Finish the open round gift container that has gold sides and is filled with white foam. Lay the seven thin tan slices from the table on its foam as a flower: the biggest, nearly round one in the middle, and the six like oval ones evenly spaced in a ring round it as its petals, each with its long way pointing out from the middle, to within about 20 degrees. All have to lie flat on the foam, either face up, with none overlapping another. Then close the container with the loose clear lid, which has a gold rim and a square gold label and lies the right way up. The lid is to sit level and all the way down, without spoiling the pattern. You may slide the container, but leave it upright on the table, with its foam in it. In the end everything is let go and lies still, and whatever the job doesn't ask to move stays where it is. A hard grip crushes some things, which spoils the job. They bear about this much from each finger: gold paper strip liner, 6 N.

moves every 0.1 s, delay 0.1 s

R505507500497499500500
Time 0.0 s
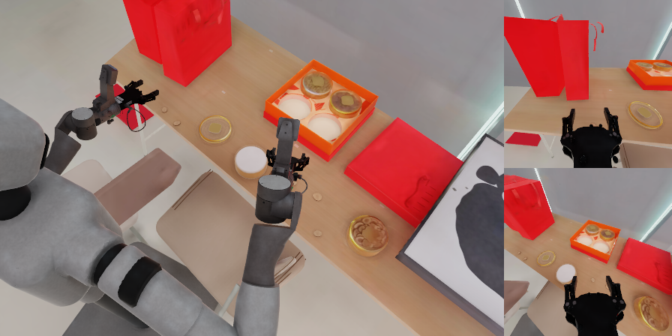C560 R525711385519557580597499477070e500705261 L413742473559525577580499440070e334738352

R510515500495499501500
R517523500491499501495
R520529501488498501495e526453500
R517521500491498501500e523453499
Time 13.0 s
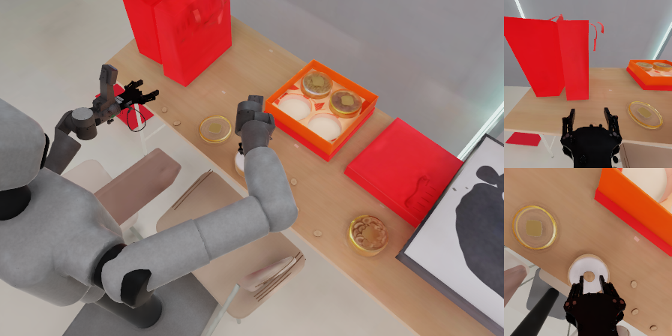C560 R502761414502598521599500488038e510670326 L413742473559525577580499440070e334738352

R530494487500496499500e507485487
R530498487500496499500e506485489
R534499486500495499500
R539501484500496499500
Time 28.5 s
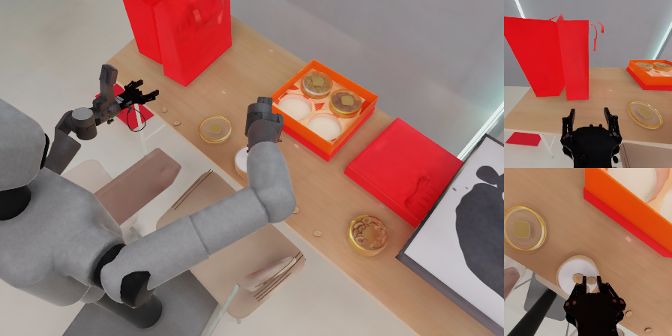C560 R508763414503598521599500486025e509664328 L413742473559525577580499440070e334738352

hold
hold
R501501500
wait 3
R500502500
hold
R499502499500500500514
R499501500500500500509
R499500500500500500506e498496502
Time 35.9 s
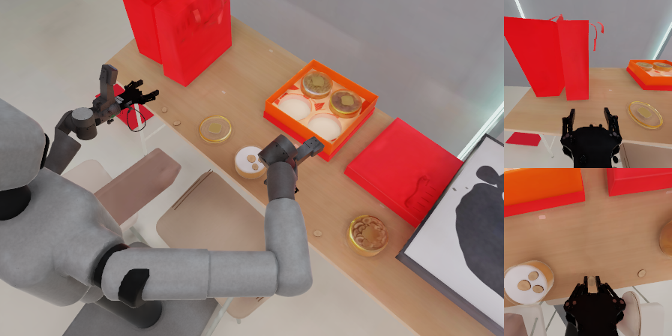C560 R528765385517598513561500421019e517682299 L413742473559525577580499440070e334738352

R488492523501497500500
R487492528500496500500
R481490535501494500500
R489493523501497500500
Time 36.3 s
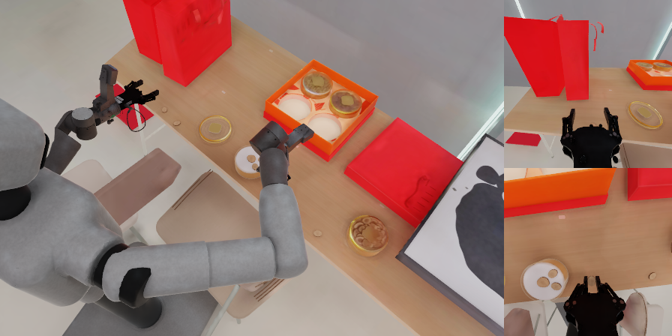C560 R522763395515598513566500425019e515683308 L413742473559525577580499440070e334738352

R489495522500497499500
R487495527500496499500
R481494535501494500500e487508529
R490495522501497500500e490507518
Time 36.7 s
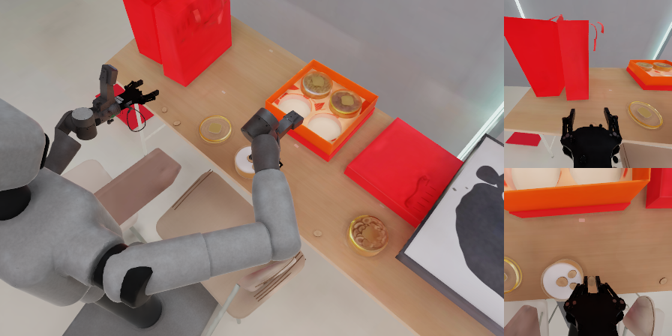C560 R516761405515598514570500429019e512683317 L413742473559525577580499440070e334738352

R488499520500497500500
R489502520499497499500
R487500523500496500500
R491498519501497500500
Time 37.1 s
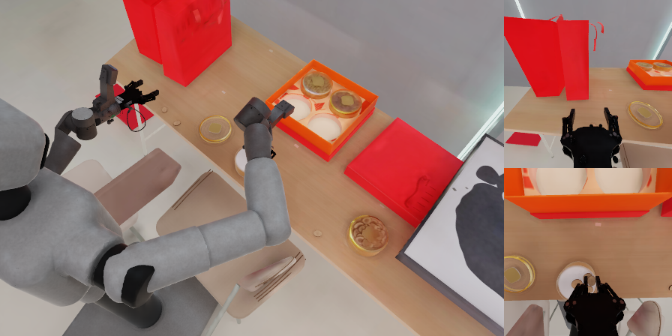C560 R510761414514598515573500432019e508685325 L413742473559525577580499440070e334738352

R497498511
R497500509500498499500
R497501509500497499500
R495500510
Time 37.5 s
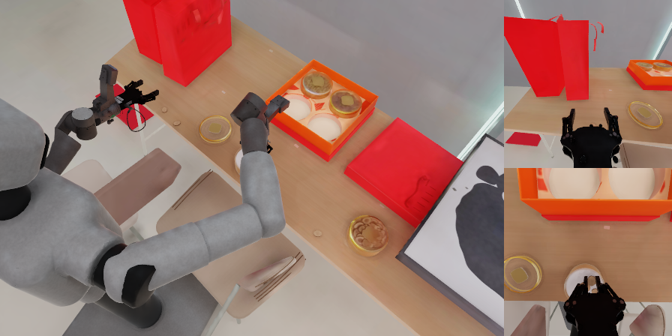C560 R508762418514598516576500434019e505686329 L413742473559525577580499440070e334738352

R498500508500498500500
R499500507e494506506
R499500506e495506504
R497503505500498500500
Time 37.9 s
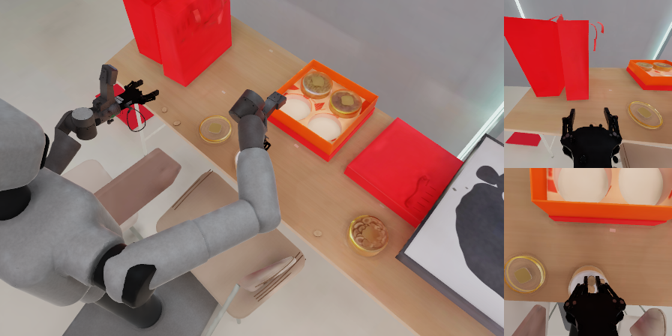C560 R506762421513598516577500436019e503686332 L413742473559525577580499440070e334738352

R498505504
R500503501
hold
hold
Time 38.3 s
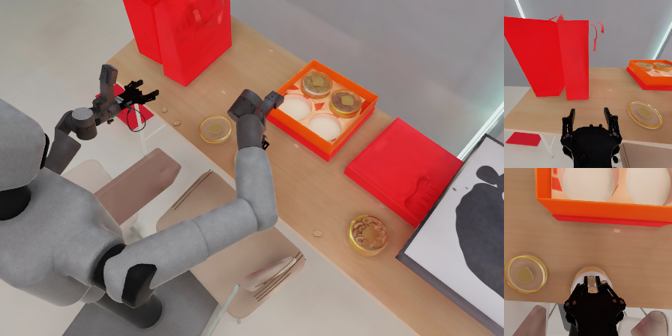C560 R505763422513598516578500438019e502687333 L413742473559525577580499440070e334738352

hold
R501502499
R501503499
R501503500
hold
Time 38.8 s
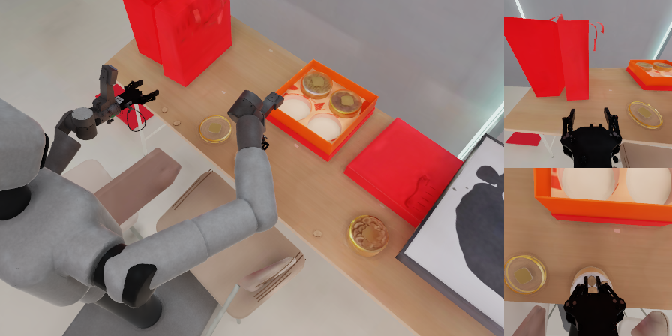C560 R506764422513598516578500438019e502688333 L413742473559525577580499440070e334738352

hold
hold
R500500500500499500514
R500500500500500500510
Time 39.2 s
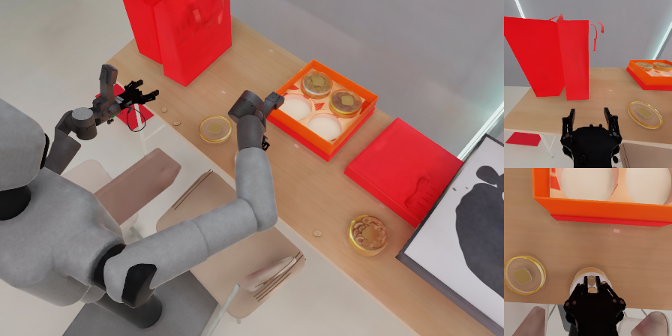C560 R506764422513598516578500438020e502688333 L413742473559525577580499440070e334738352

R500500500500500500506
hold
hold
hold
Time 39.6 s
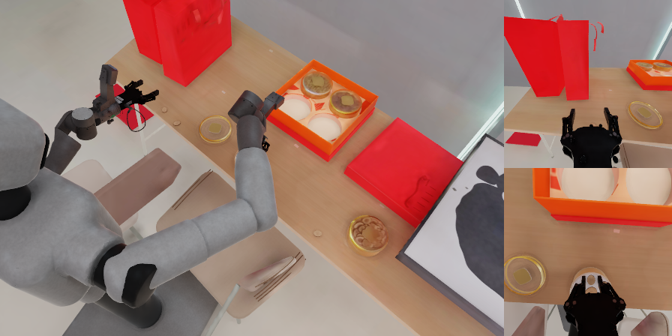C560 R506764422513598516579500438029e502688333 L413742473559525577580499440070e334738352

R503495494500498500500
R507490489500497500500
R515488479500495500500
R520488474501493500500
R518492478501495500500
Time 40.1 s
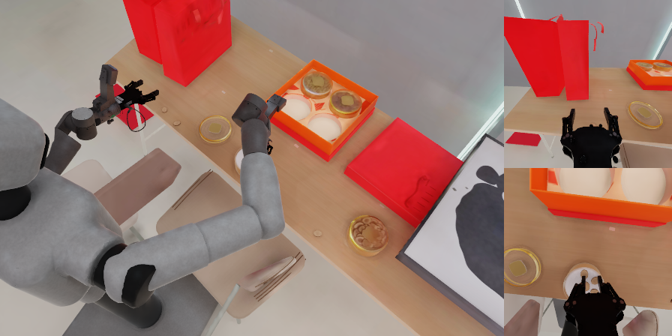C560 R509762416512598517582500443029e506687327 L413742473559525577580499440070e334738352

R518494477501496500504
R518496473500494500500
R523497469500494499500
R521498469500494499500
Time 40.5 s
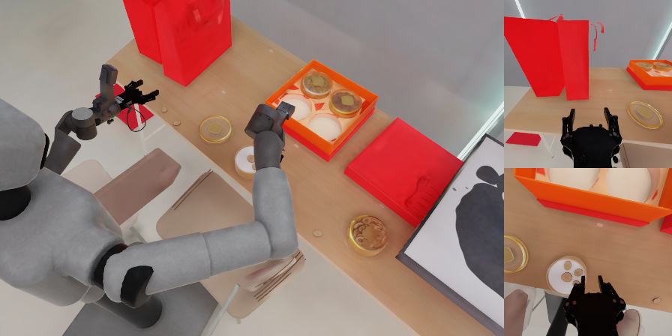C560 R516760406510598518587500450031e512685316 L413742473559525577580499440070e334738352

R521499468500494500500
R521499468500494500500
R522500468500494500505
R521501468500494500505
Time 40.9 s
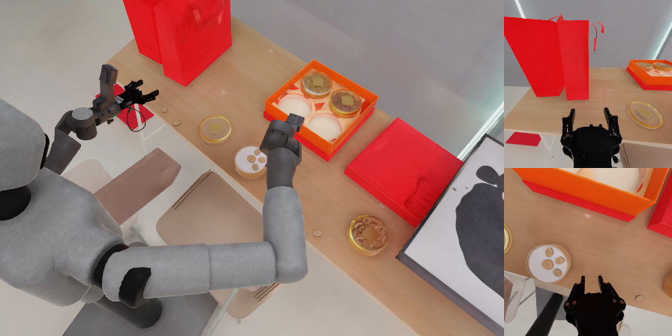C560 R524759394509598519591500459032e516683303 L413742473559525577580499440070e334738352

R521502468500494500500e506486471
R521502468500494500500e505484472
R524500468500494499500
R523500469500494499500
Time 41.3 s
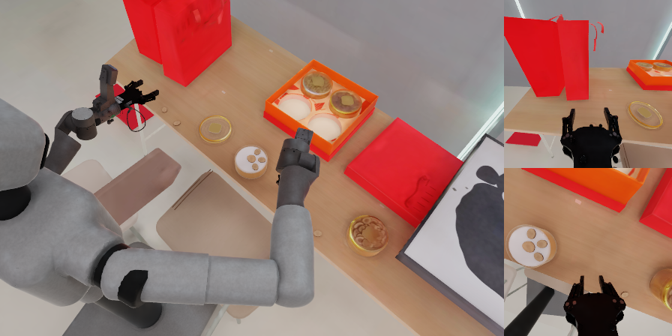C560 R532761381506598520595501468036e518679292 L413742473559525577580499440070e334738352

R521503469500494499506
R521504468500494500506
R521504469500494500500
R522505470500494499500
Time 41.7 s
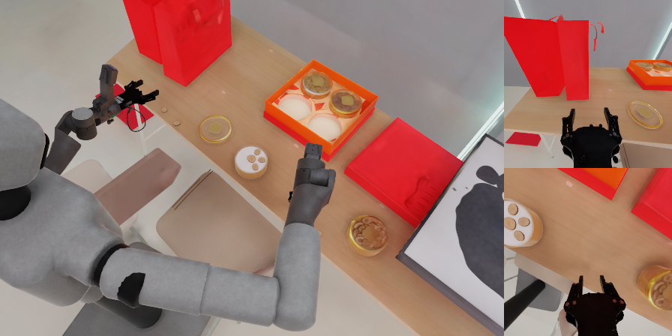C560 R540762369504598521597501477040e518676282 L413742473559525577580499440070e334738352

R521506472500494499500
R518505475500495500500
R513503484
R511504488500498499500
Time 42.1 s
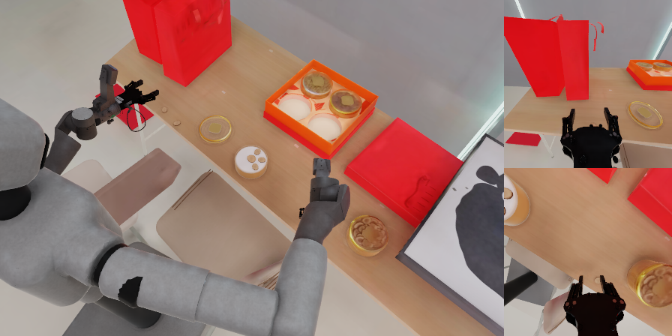C560 R547765359503598521599500485041e517673276 L413742473559525577580499440070e334738352

R509505490501497499500
R508505490500497500500
R507504491
R506504494500499500500
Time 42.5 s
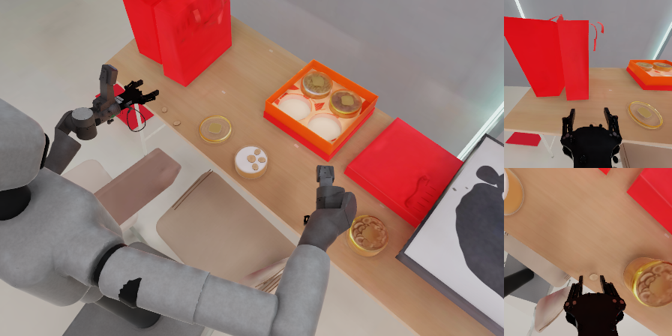C560 R550767355502598521599500489041e517673274 L413742473559525577580499440070e334738352

R505503495501498499500
R504504495
R502506495500498500500
R502507497
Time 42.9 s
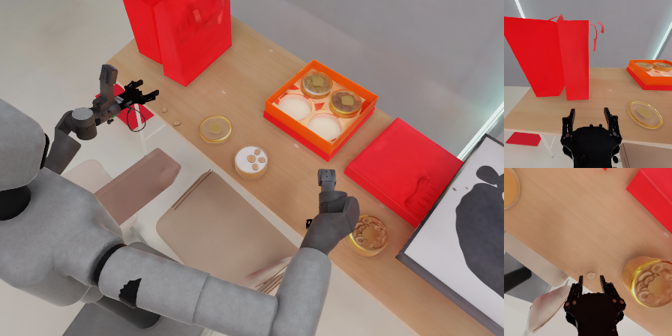C560 R551769353502598522600500492041e517673273 L413742473559525577580499440070e334738352

R502505498
R500502499
hold
hold
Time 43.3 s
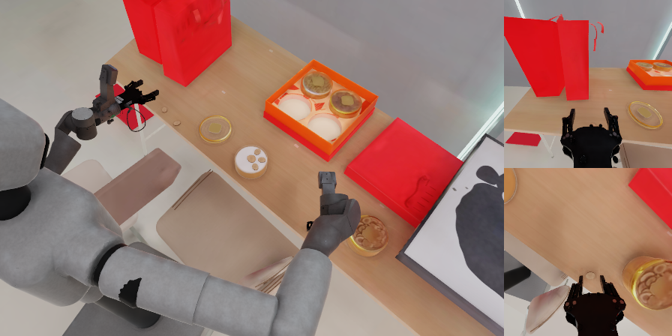C560 R552770352502598521600500492041e517673274 L413742473559525577580499440070e334738352

R500504501500499500500
R499509502500498500500
R499510501
R500509500
R501507500500500500496
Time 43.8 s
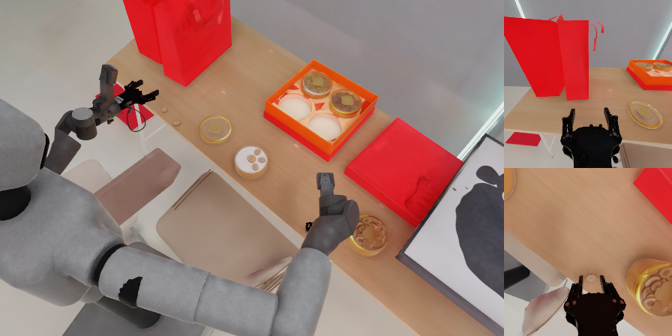C560 R551773353501598521600500494041e517674275 L413742473559525577580499440070e334738352

R500505500
R500503500500500500493
R500503500500500500495
R500503500500500500492
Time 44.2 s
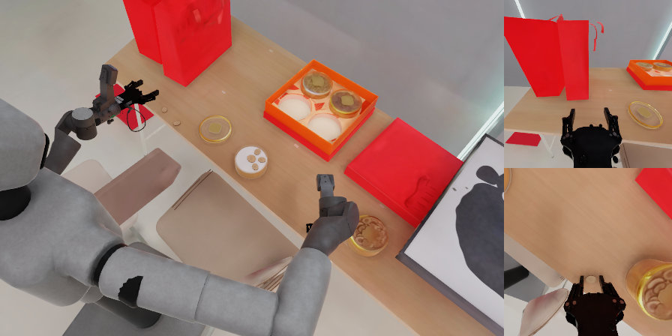C560 R552774353501598521600500494036e517674275 L413742473559525577580499440070e334738352

R499503500500500500494
R498503500499500500487
R497503500499499500490
R497503500500499501493
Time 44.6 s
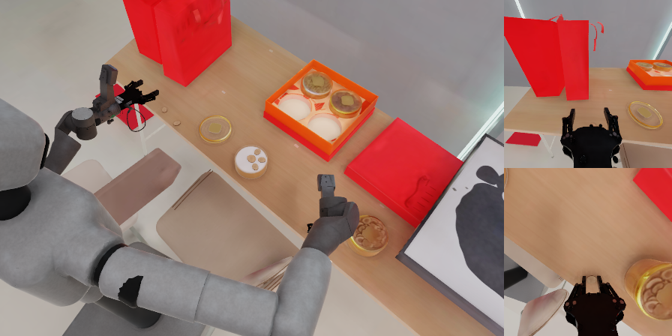C560 R553775353502598521600499494026e517674275 L413742473559525577580499440070e334738352

R497502500500499501495
R497502499499500500495
R498502499499500500495
R495496501499497501505
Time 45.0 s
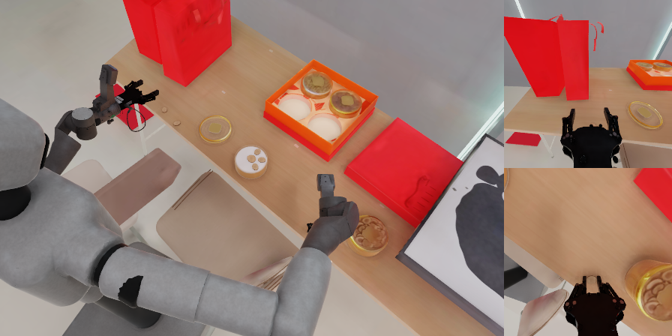C560 R552775353502598522600499494025e517674276 L413742473559525577580499440070e334738352

R493489503500494501500
R486480515500490500500
R480474525501488499500
R474478531502487499500
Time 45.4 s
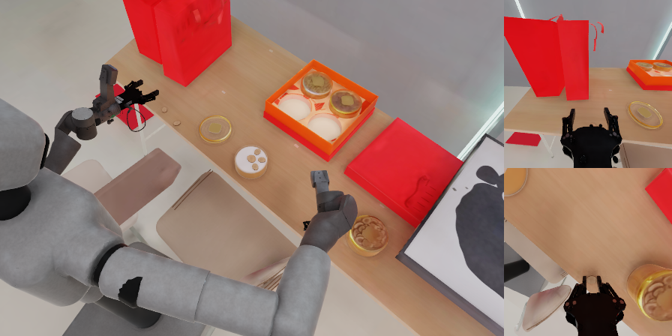C560 R548771355499598520600501504025e517674276 L413742473559525577580499440070e334738352

R474484530501488500500
R475487528501489500500
R475488528501489499500
R474489528501489499500
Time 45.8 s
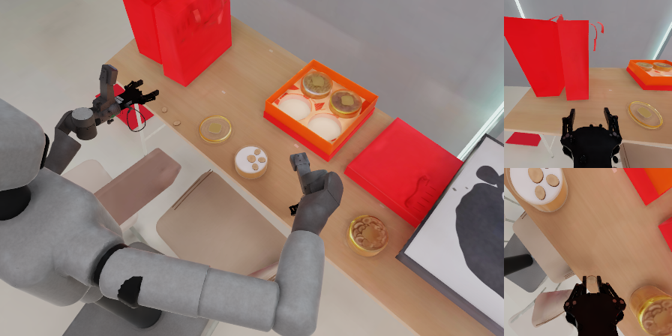C560 R537765366495598520598501521025e518673281 L413742473559525577580499440070e334738352

R473490529501489500500
R485493518500493500500
R485494518500493499500
R481494522500492499500e500506516
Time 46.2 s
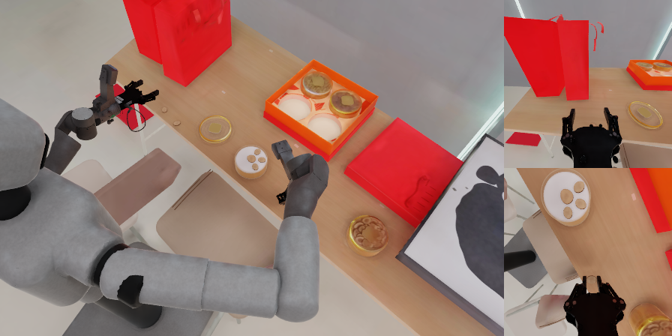C560 R528763374492598519594501533025e519673287 L413742473559525577580499440070e334738352

R473493529501489500500e500506521
R482496519501493500500
R484498517501493500500
R481496522501492499500
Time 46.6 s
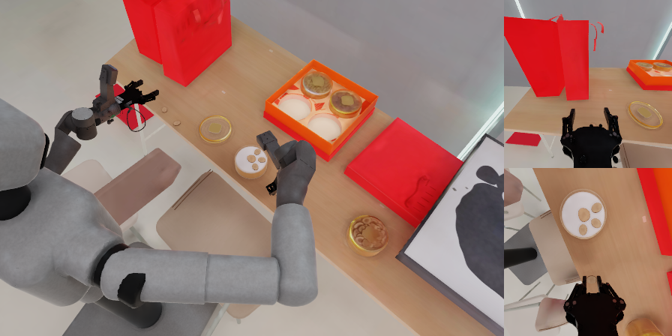C560 R520762382490598519590501544025e519675294 L413742473559525577580499440070e334738352

R474495528501489499500
R474495529500489499500
R475496529500489500500
R475496530501489500500
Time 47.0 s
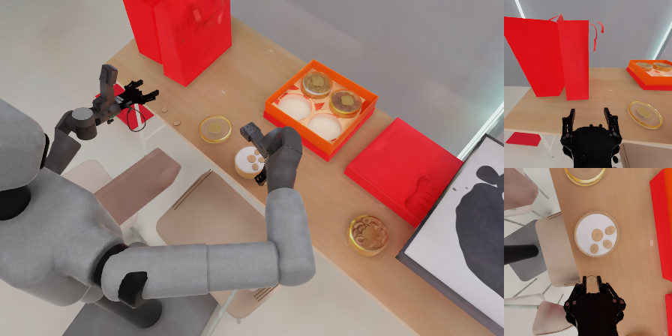C560 R510761391488598517583501556025e518675303 L413742473559525577580499440070e334738352

R486497518501494499500
R487498516501494499500
R486500518501492499500
R483499520501491500500
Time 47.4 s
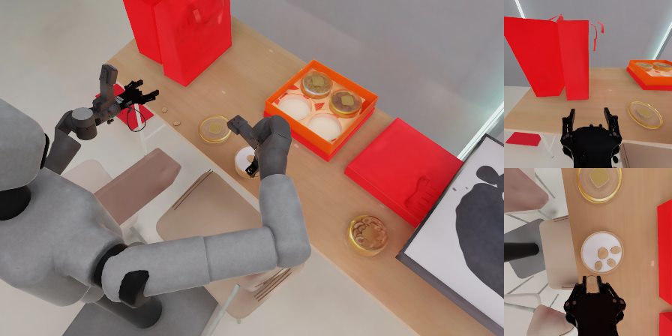C560 R502761399486598516576500565025e516675311 L413742473559525577580499440070e334738352

R488499516500494499500
R494498510500497499500
R495499509501496500500
R496500509501495500500
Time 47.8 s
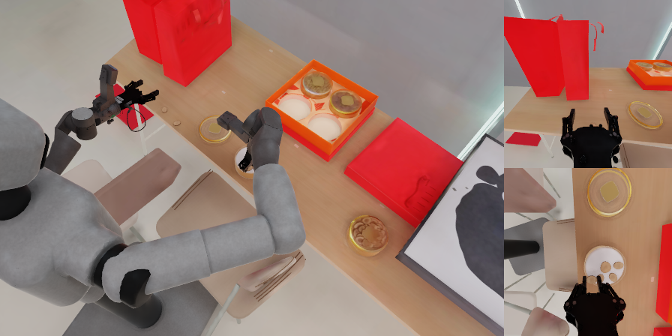C560 R497762404484598514570501571025e514676317 L413742473559525577580499440070e334738352

R495500508500496499500
R496499507500496499500
R497499508501496499500
R498499507
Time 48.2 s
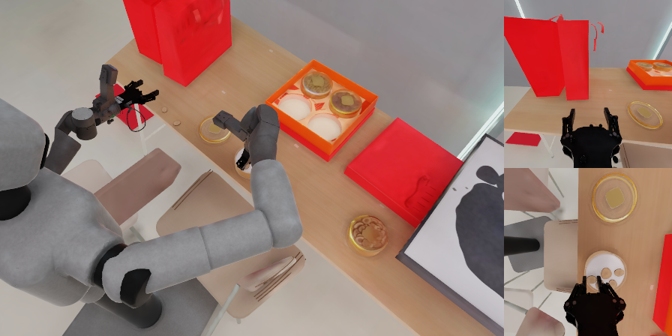C560 R495763406484598513565501576025e513676320 L413742473559525577580499440070e334738352

R498501505501497500500
R499502505501496500500
R500502503
hold
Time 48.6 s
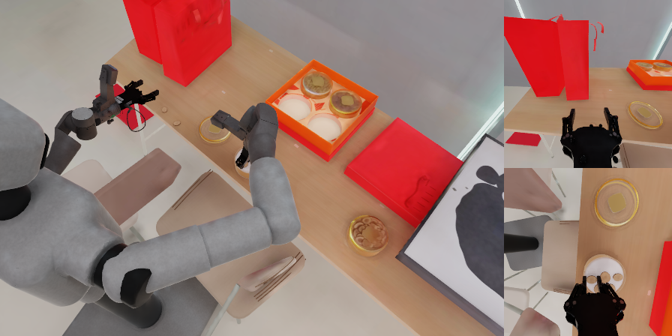C560 R494763407483598513562500579025e512676322 L413742473559525577580499440070e334738352

hold
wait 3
R500500499 L503502498498501502500
R500501498 L506505496497503504500
R500501498 L511505493495505507495
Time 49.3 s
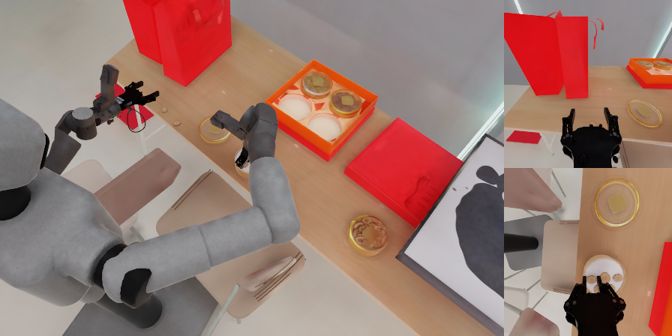C560 R494763408483598513561500579025e512676322 L413744473559528576579499439070e334738353

L513508491492506510495
L517508490491508511491
L518509490491508512493
R500500499500500500514 L517511490491508513490
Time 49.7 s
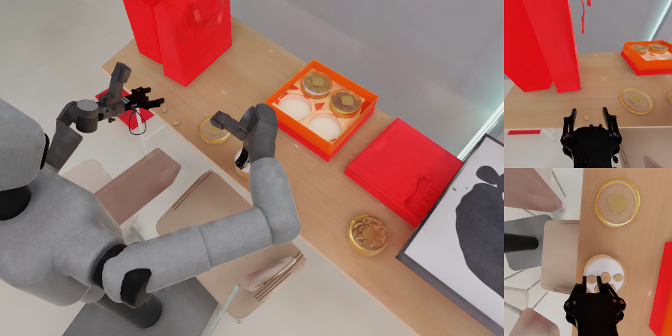C560 R494764407483598513561500579025e512676322 L419749469560545566573502432063e334737360

R500500500500500500509 L518512490491509512493
R500499500500500500506 L516513491491508512491
R500497500 L515515491491508513494
R500492499501503500500 L515516492490508513490
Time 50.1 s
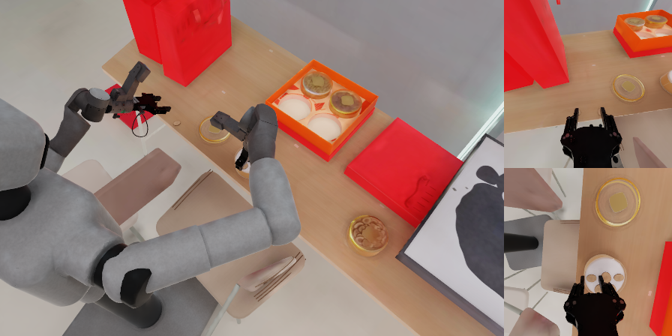C560 R494764407483598513561500579034e512676321 L425755464557564551564504423052e336734371

R501487499502506501500 L514517493490508513493
R503480495505510503500 L511517495491508512490
R505476490507513504500 L509518496491508512494
R508477482508516505506 L502518500492507513500e485450560
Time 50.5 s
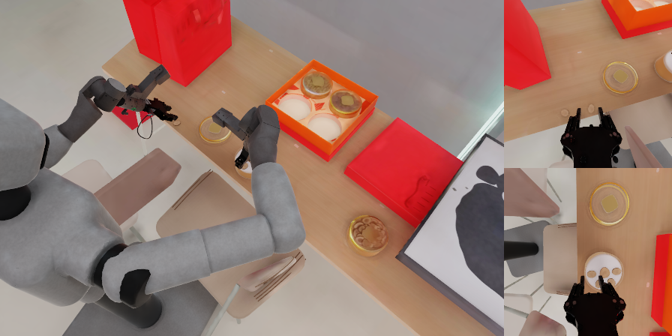C560 R495758406483597519570498571034e515675315 L431762459552579533554500416040e339727385

R509481476508516505506 L497518503493507515500e495450553
R510484471508517505508 L492513508496504512500e502464534
R510486470508517505505 L495505508498502507500
R511490469507517505507 L498502504499501503500
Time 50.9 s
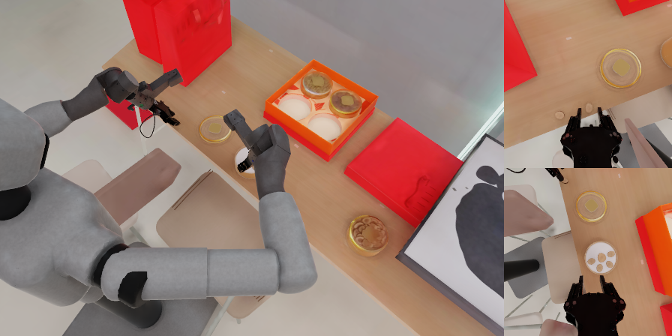C560 R499750397483592535585495552041e518676296 L432768458542588522547499412039e336713401

R512493469507516504505 L499500502
R507497479504509503500
R505499482503508503505 Le496492506
R505498484505510503500 Le496490507
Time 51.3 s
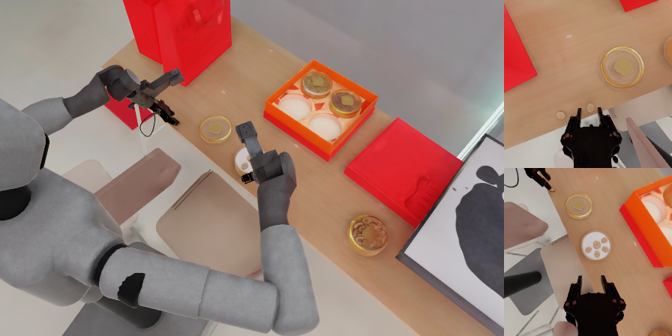C560 R502748387486588545594496535047e518676279 L432769459541589520547499412039e337711403

R507499482504510502500 L498500504
R503500487502506502500
R502501491503505502500
R503502493503505502500 Le496490506
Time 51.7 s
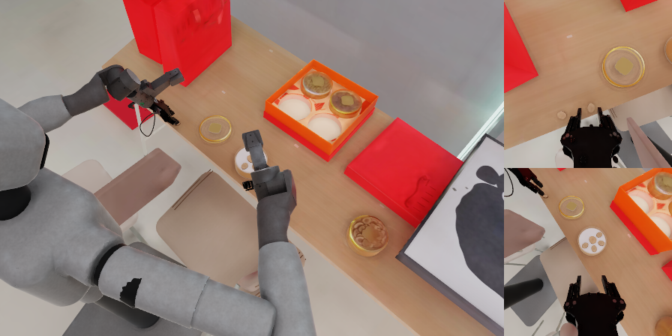C560 R505747382490585552597498524050e516673270 L431769459540589521547500412039e336708404

R503504491502505502500 Le495487508
R502503492502505501500 L497499503
R501503492502504501500
R500504495502504502500
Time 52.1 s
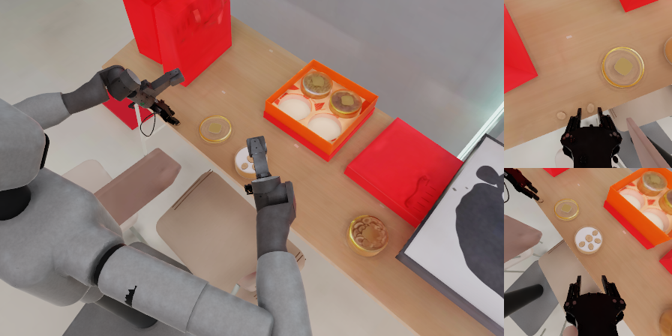C560 R506748379492583555599498517050e515672266 L431768459540589521547500412039e336706406

R500506496501505502500 Le496488507
R499505498501503501500 Le496489506
R498502499 L498500503
hold
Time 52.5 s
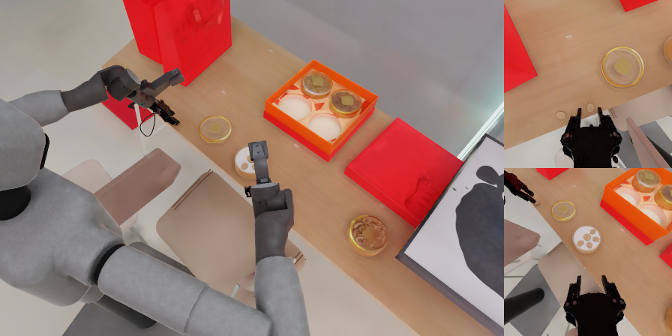C560 R506750378494582557599499512050e514671264 L431768460540589521547500412039e335704407

L500501497
L500501498
hold
hold
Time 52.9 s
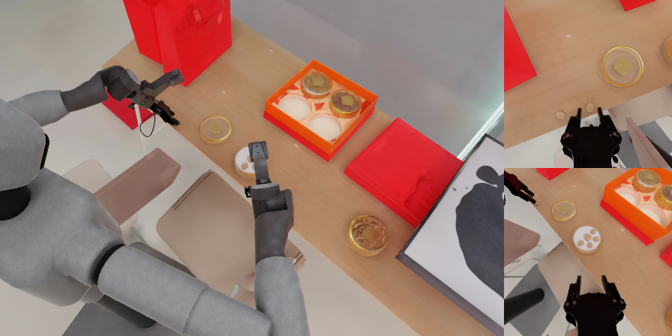C560 R506750378494582557599499512050e514671264 L431769459540589521547499412039e335704407

hold
hold
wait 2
L503507500500506500500
L506514500500512500500
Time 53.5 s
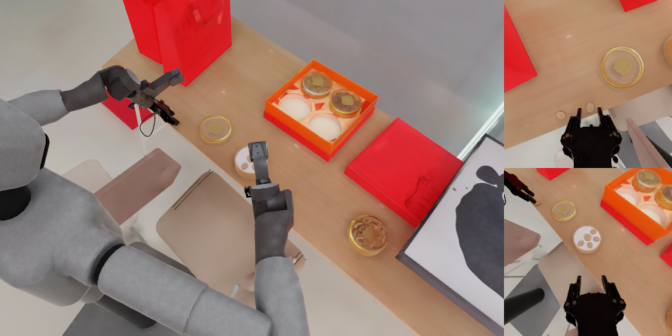C560 R506750378493582558599500512050e514671264 L432769459541589520545499411039e335703408

L501514501501508501494
L498510502501502501494
L499506500500500500494
L500506499e501494503
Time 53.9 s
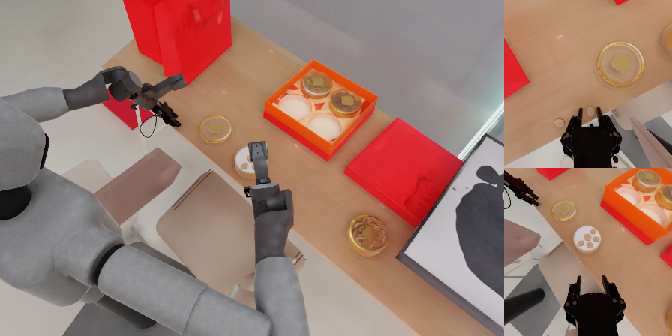C560 R506750378493582558599500512050e514671264 L433773460542589518538500407033e335700410

L501505498499500500495e501493504
L498503501
L498503501500500501493
L498504500500500501495
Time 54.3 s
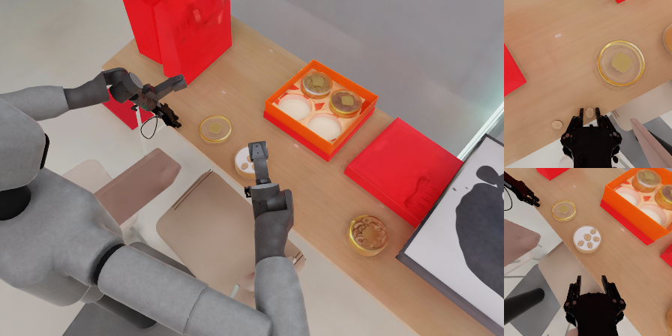C560 R506750378493582558599500512050e514671264 L433774459543589517538499407027e336698410

L499503499500500501488
L500503498500500500490
L500503497500500500493
L500502497
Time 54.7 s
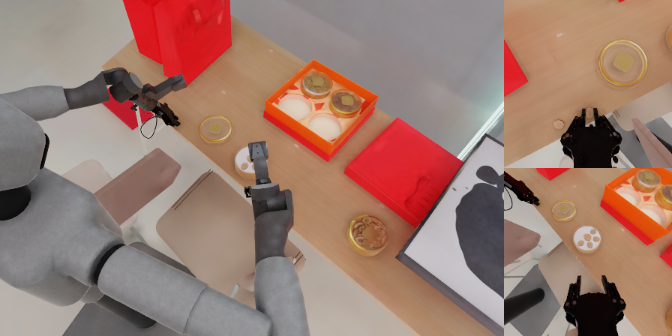C560 R506750378493582558599500512050e514671264 L433774460542589518538500408019e336698410

L500502497
L500502497
L502495496499502500506
L505489494499504500500
L515482490501506499500
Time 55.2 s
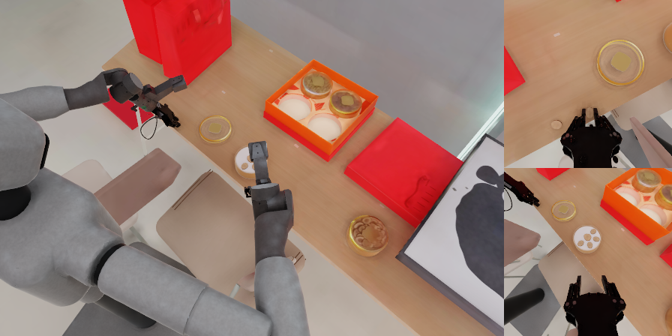C560 R506750378493582558599500512050e514671264 L433774458542589516536499407019e336698411

L524477488502506498500e509487507
L525480486501506498500e511487507
L526483487502506499500
L529485484502506499500
